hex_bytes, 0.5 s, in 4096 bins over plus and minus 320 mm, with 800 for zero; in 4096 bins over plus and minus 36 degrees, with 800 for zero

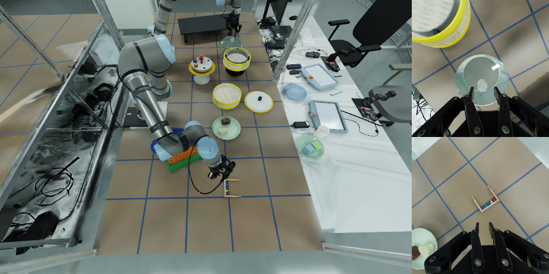R 66 853 268, 23 97 -2, -56 12 -82, 30. L 229 819 1503, 0 100 0, -88 0 48, 54. Camera 998, -1 87 49, 100 1 0

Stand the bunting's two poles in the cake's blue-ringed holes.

8BC93398593DC40351AA3800800800800800800634
